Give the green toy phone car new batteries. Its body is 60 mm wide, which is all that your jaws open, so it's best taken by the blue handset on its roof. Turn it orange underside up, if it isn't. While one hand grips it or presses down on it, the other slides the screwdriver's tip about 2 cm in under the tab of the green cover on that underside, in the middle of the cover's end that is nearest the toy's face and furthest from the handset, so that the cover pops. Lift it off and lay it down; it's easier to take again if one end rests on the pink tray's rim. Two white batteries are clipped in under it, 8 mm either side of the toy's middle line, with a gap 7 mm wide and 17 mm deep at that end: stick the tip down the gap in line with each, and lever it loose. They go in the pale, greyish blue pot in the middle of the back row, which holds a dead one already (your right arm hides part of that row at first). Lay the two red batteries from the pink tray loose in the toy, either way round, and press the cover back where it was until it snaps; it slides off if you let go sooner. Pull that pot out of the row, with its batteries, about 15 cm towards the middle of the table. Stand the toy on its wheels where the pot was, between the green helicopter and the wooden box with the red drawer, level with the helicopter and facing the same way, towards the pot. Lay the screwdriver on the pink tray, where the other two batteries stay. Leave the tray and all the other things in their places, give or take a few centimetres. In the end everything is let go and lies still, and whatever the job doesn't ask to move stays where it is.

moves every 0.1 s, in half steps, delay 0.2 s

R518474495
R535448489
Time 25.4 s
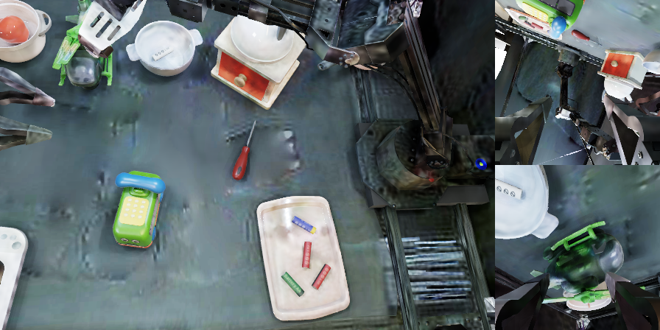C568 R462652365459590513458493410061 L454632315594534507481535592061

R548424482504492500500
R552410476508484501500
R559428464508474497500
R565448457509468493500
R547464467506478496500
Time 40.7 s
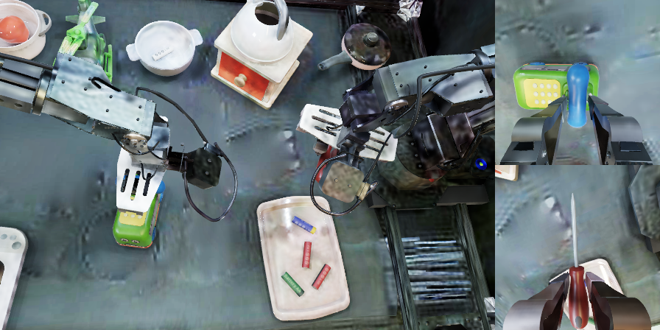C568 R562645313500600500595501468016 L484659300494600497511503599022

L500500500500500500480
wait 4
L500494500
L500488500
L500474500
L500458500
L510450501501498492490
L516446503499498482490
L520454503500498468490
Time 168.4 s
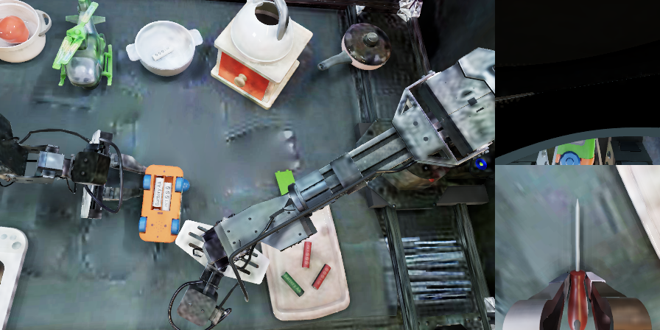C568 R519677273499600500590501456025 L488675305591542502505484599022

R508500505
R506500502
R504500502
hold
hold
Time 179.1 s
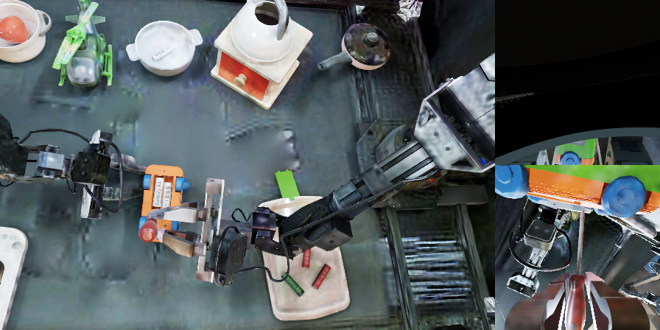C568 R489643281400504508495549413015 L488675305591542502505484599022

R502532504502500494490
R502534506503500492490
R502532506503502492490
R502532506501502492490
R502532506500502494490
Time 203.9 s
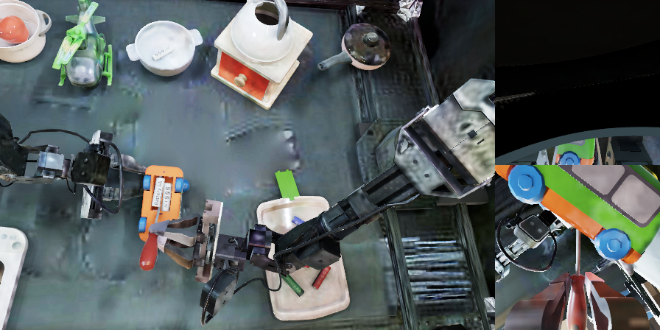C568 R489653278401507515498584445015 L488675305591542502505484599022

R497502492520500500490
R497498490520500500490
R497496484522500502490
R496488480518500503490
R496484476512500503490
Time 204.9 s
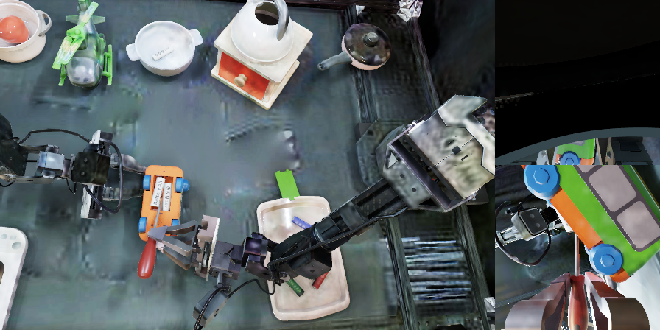C568 R489656277402508520501594466015 L488675305591542502505484599022

R498442452463494509490
R499436454453494511490
R501432454451492510490
R503442456467492510490
R503452460483492509490
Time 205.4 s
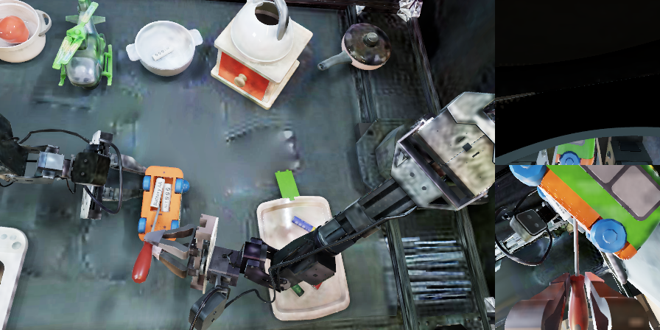C568 R488652275403510520498584445015 L488675305591542502506484599022

R503460462491492507490
R503460464493492508490
R503460464493492508490
R503460464493492508490
R502468474495496508490
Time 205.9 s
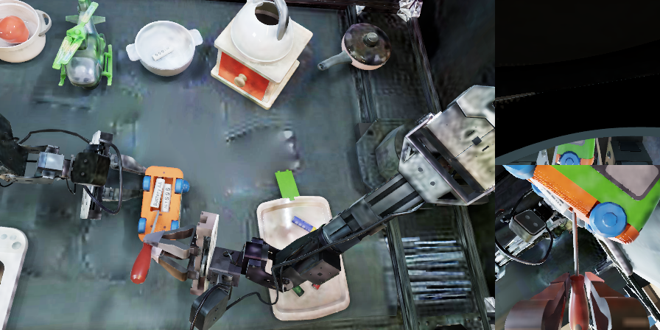C568 R488650273402511518499581441015 L488675305591542502506484599022

R499474490498498506490
R496482504
R496490506
R498496506
R498498506
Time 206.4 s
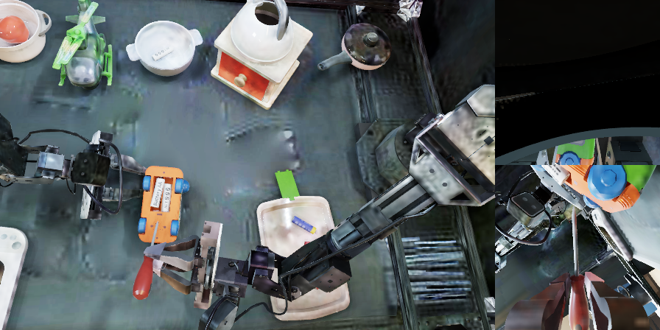C568 R489646269401509514498579439015 L488675305591542502505484599022

R498500506
R498500504
hold
hold
hold
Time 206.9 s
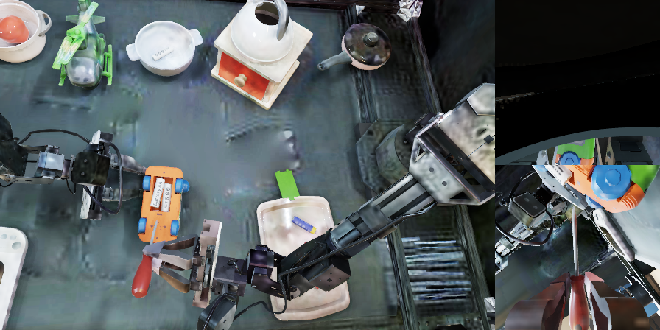C568 R489646269401509515498579439015 L488675305591542502505484599022

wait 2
R508482501494498500490
R516462501486494497490
R526462504474490494490
R530476506465486491490
R539488509463484487490
R547492510463484485490
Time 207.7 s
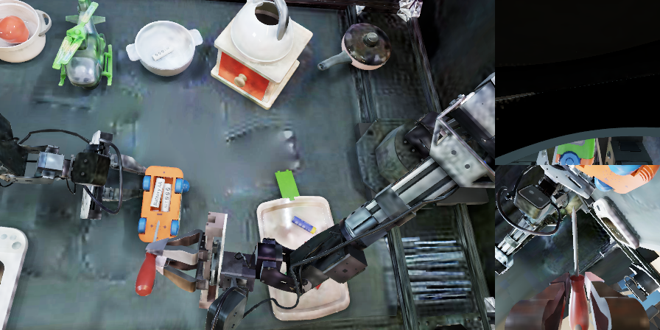C568 R491638269401511508502569428015 L488675305591542502505484599022

R553498510463486483490
R556504508463486481490
R549510510463488479490
R543514509465490479490
R539518509466492477490
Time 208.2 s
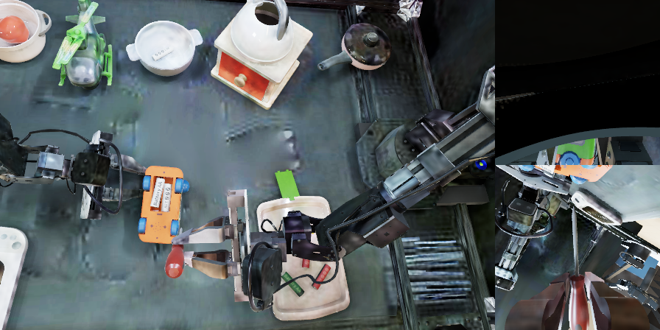C568 R501634270403521492516542411015 L488675305591542502505484599022

R539518509466492477490
R543520509466494475490
R546520507466494473490
R548522508468496472490
R551524510468496472490
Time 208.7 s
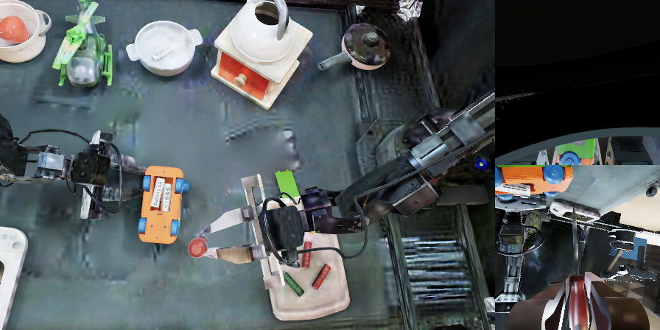C568 R509633271407531479525510404015 L488675305591542502505484599022

R553526510468498472490
R553526510470500470490
R556528508472500468490
R555528510470500466490
R553532510472502466490
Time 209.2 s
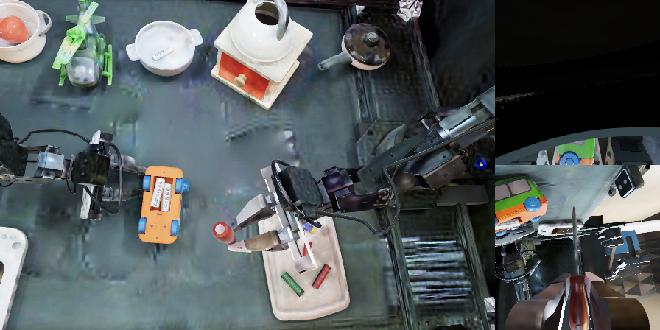C568 R521633273415541467524474407015 L488675305591542502505484599022

R551534512476504466490
R536532507488502475490
R532534506490504475490
R530536506488506473490
R529536508488506473490
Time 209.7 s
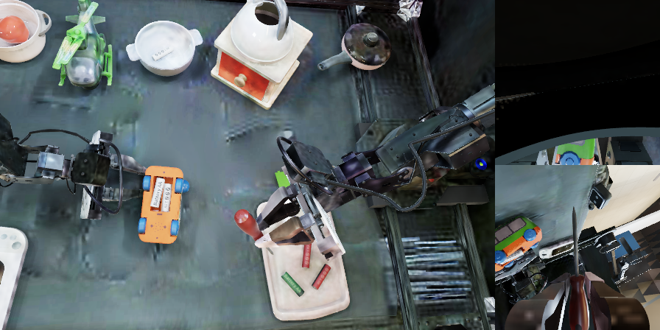C568 R529634274422548461516455412015 L488675305591542502505484599022

R522534506494504479490
R518534503497502482490
R518536503498504480490
R520536505496504478490
R522534506496506478490
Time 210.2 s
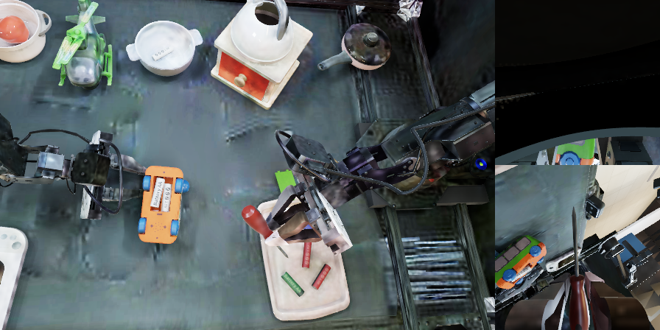C568 R532635275426554459507445417015 L488675305591542502505484599022

R522536506498506478490
R516532503503502486490
R510530503509498491490
R506528502510498495490
R506526500508498495490
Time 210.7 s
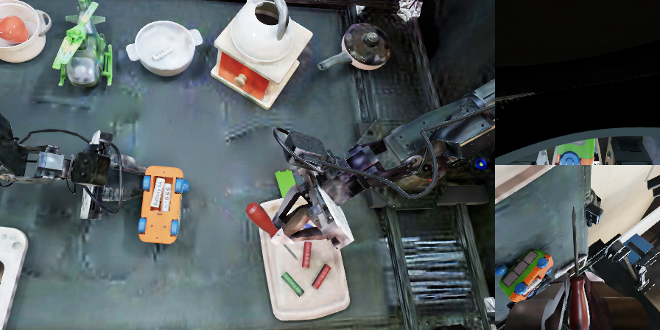C568 R535637275430558458498440420015 L488675305591542502505484599022

R506524498506498494490
R506524498506498494490
R506524498504498494490
R504518498
R502512498
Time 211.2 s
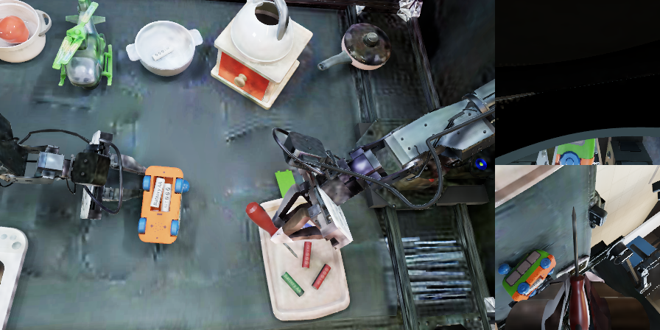C568 R535638276431560459498442419015 L488675305591542502505484599022

R502506498
hold
hold
hold
R510510503495506488490
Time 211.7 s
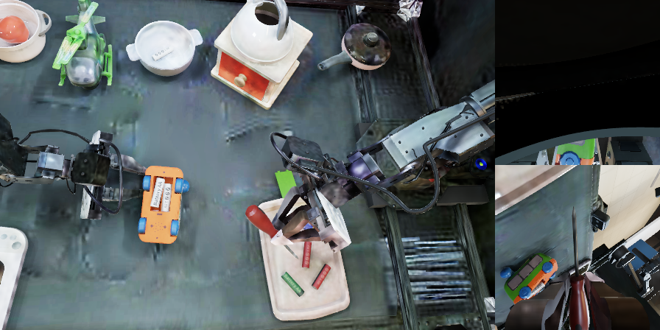C568 R536640276432561459498443418015 L488675305591542502505484599022

R522520504488512473490
R528528506487516465490
R526528506489518463490
R519528507491520463490
R514528507495520464490
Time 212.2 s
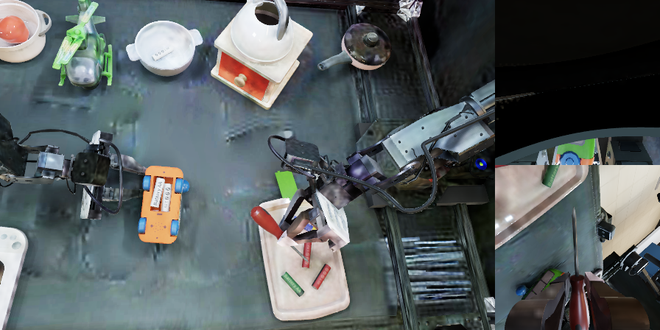C568 R541645276442571460479439423015 L488675305591542502505484599022

R508528507497522464490
R506526504499522464490
R504530504503524464490
R504532504505524466490
R504532504507522466490
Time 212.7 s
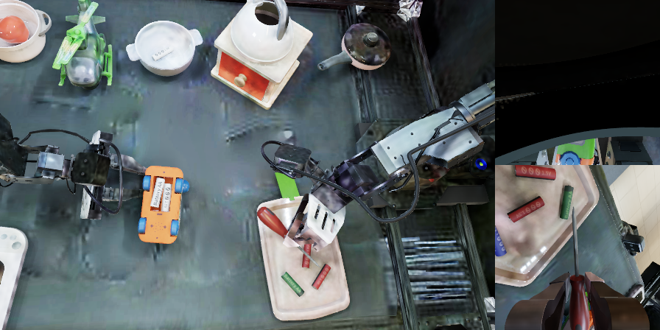C568 R545654277460585467449449431015 L488675305591542502505484599022

R504530502509522467490
R504530500510522469490
R504532498512522469490
R506532498516522471490
R506532498518524471490
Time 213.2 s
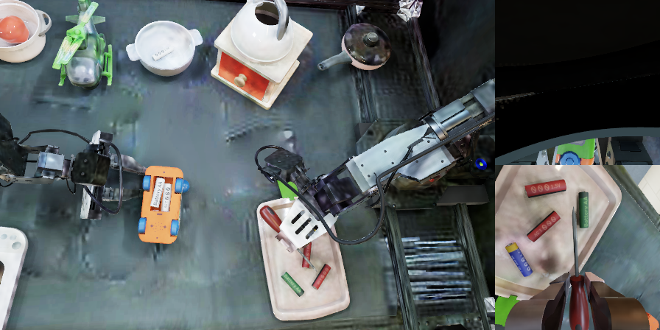C568 R548663278480596479425472440015 L488675305591542502505484599022

R506530500520524473490
R502526500520524475490
R500524500515516483490
R498520498509508491490
R498516498504504496490
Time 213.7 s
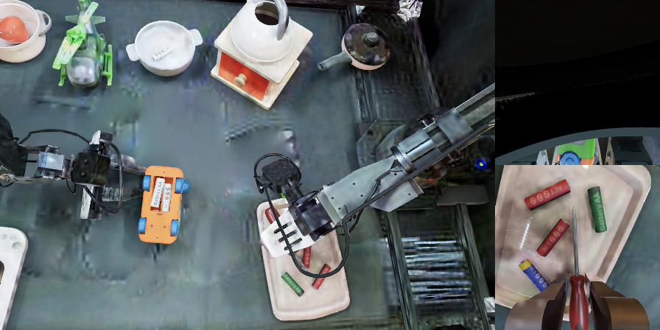C568 R550671279499600496412497453015 L488675305591542502505484599022

R496506498
R492504497
R492506497
R494508498
R496510500
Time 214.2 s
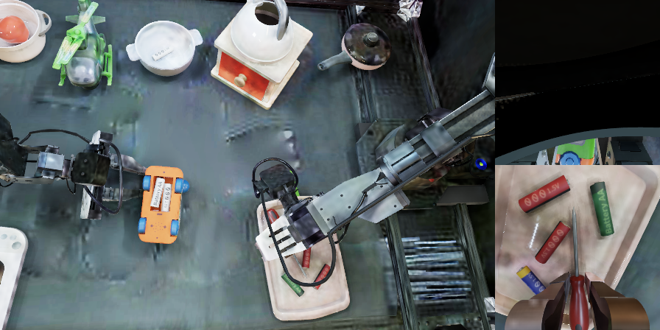C568 R550675279501600498411500454015 L488675305591542502505484599022

R498510500
R500506502
hold
R504502504502500500516
R504502504502500500516
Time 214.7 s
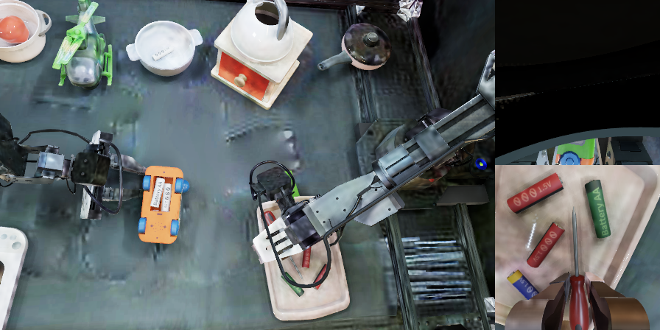C568 R549677278500600497411499454016 L488675305591542502505484599022

R504500502500500500512
R506500502
R506500504
R504500502
R504500502
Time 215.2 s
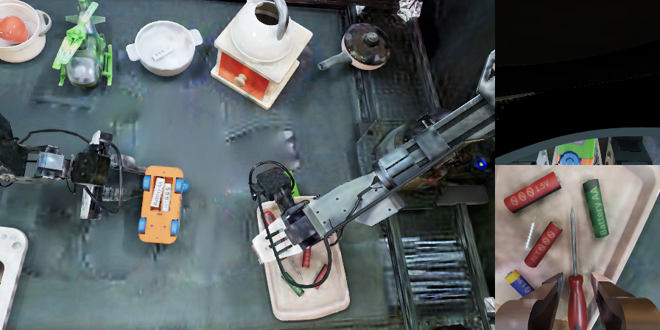C568 R549677278499600497411498454028 L488675305591542502505484599022

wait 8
R500470498
R500440500
R494404498
R486382493
R485370491
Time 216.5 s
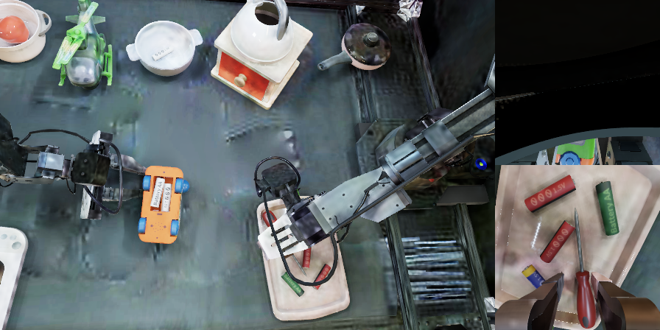C568 R552670280503600499411502454029 L488675305591542502505484599022

R485368491498500506500
R485408491498454506500
R486450493498408506500
R485474491496384506500
R485480491495380508500
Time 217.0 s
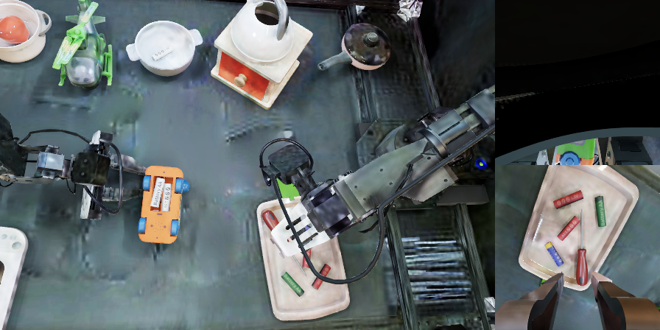C568 R552651279504600500434502425029 L488675305591542502505484599022

R485482491495380508500
R485484491495380508500
R485484489496380506500
R483484489495380508500
R483484487495380508500
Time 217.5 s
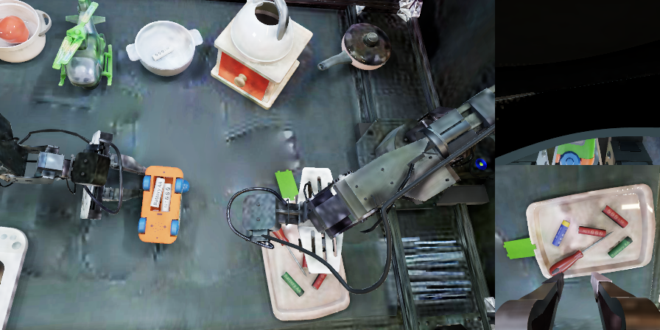C568 R552651280504600500518499402029 L488675305591542502505484599022

R483484487495380508500
R456486493504416502500
R426486498510454499500
R413490504514476495500
R407490509514482495500
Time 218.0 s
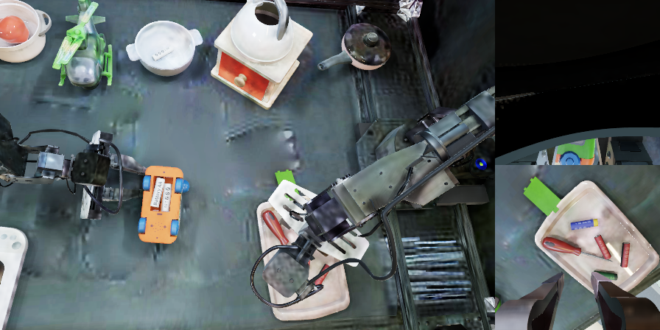C568 R548650280504600505583499444029 L488675305591542502505484599022

R405488511514482497500
R405488511516482497500
R403488513514482497500
R403490513514482497500
R403488513514484497500
